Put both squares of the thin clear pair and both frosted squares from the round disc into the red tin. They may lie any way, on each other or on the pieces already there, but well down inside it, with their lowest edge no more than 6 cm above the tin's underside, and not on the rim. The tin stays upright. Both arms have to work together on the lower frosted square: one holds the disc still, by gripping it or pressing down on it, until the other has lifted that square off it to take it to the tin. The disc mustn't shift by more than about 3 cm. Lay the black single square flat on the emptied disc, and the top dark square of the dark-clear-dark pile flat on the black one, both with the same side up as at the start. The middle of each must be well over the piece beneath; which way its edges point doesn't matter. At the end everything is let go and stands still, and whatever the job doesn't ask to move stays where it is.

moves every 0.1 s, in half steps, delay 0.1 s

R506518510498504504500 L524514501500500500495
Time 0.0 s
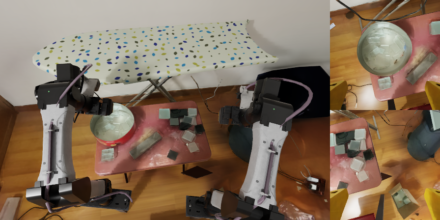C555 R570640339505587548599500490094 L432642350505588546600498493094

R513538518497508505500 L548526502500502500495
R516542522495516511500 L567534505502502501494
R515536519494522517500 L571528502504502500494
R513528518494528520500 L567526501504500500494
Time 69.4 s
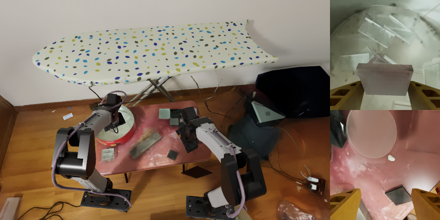C555 R525701341488598518549522415062 L433704368480592535587500550051

R457474483520452479500 L491502504
R458478481520452479500 L490498506
R461484480518452478500 L490498506
R464490479518452478500 L491498504
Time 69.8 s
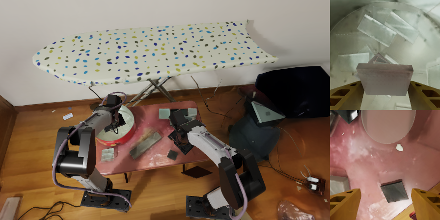C555 R519701338496597522571519432062 L433705368480592534587500549051

R468500479515452479500 L492498503
R471506478513456480500 L495500502
R480506483510466485500 L496500503
R483512485507476490500
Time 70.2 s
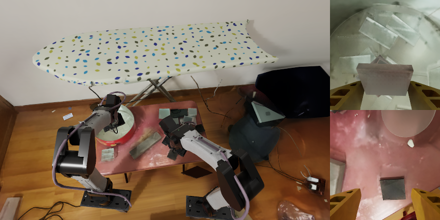C555 R514702336502596528586513451062 L432705368480592535587500550051

R487514486505484496500
R488516485504488497500
R488514485503490499500
R486512484502492501500
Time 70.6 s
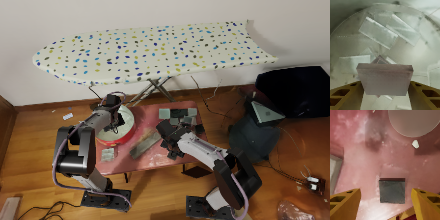C555 R513704336504595530590509457062 L432705368480592534587500550051

R483512485502492501500
R485510486501492503500
R487504486501494503500
R490500488
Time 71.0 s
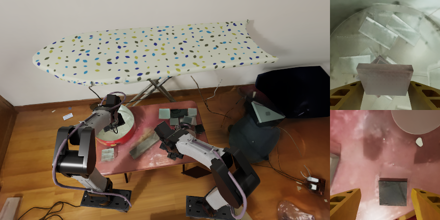C555 R512707335505595531591508459062 L432705368480592534587500550051

R488498489500496504500
R488498487500496504500
R488498489500496504500
R491496491
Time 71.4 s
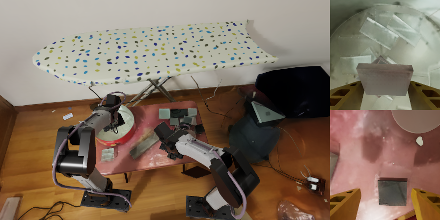C555 R512707334505595530591508460062 L432705368479592534587501550051

R492494494
R493494496
R494492499
R496492500
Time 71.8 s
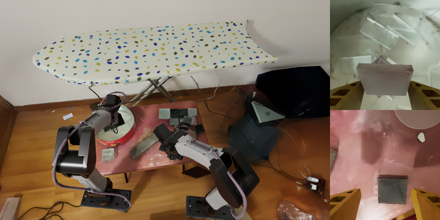C555 R512708333505595530592507461062 L432705368479592534587501550051

R497492501
R497496501
R500498500
hold
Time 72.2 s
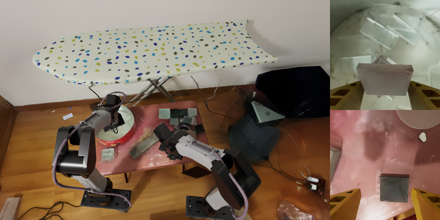C555 R511707333503595531592509461062 L432705368479592534587501550051

hold
R498514490505502494500 L500498500500500500514
R496528478510504485500 L500498500500500500511
R505536478505504482500 L505474491500500500505
R516540490498508481500 L511448483
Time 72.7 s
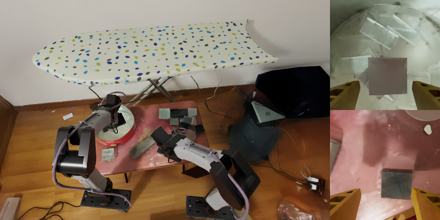C555 R509709331504594533593509463062 L432705368479592534587501550062

R521538499496508482500 L516420481
R519534498495506484500 L519398494512500499500
R516526499496504487500 L521402498514500498500
R514524498497502487500 L521422495512500499500
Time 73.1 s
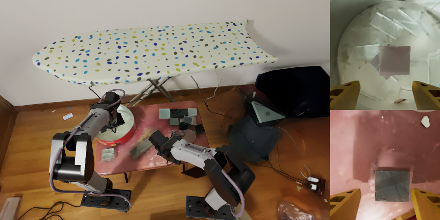C555 R510712330510595531592503461062 L432697363478593530586504550062

R512520499497502489500 L517448497508500497500
R512520499498502490500 L516454499508500497500
R512518499498502490500 L515454497507500499500
R512518499497502489500 L515452497508500497500
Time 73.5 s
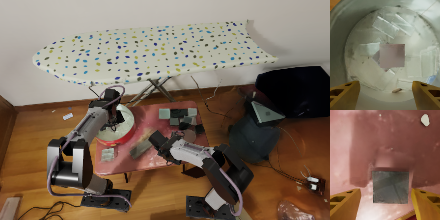C555 R511713329511595530592502461062 L434691362478593530586504550062

R513520497497502489500 L514452498510500498500
R512518499497502489500 L513456500510500498500
R512516499498502490500 L514460498507500499500
R510516498498502490500 L514460498507500499500
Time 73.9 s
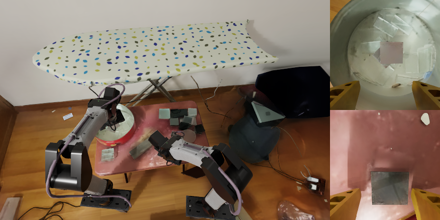C555 R511714329512595530592501461062 L434687361478593531586503550062

R512516499498502490500 L513460497508500497500
R512516499497502492500 L512464499508500497500
R512516499497502492500 L511468501508500497500
R512516499497502492500 L511474501508500497500
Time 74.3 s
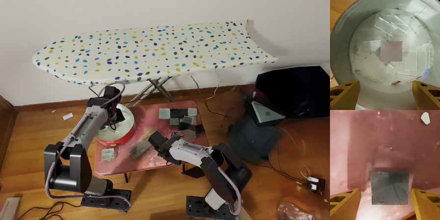C555 R511714329512595530592501461062 L435685360478592531586504551062

R512516499497502492500 L511476501507500499500
R509512500497502492500 L511478501507502499500
R506506501 L511478501507502499500
R506506501 L506480501505500498500
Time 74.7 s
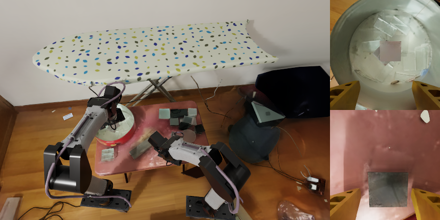C555 R511715329514595529592499460062 L435684360478592532586503550062

R506506501 L504486500
R506506501 L502496501
R506506501
R506506501
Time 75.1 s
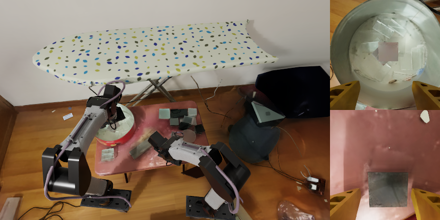C555 R511715329514595529592499460062 L436681360479592534586501551062

R506506501
R506506501
R506506501
R506506501
R506506501500500496495
R506506501500500496495
R507506499498500495494
R507506499498500495494
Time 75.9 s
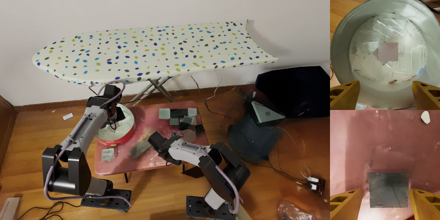C555 R511715329514595530592499460057 L436681360479592534586501551062

R507506499497500496494
R508506497497500496494
R506506496497500496494
R505506496497500496494
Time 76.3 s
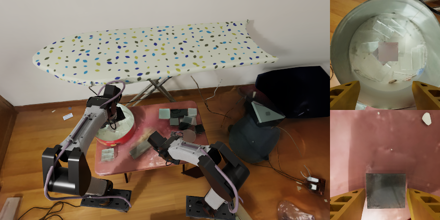C555 R511715330514594530592499460049 L436681360479592534586501551062

R505506496499500497494
R506506496498500499495
R506506496496500498495
R501490498501500503507
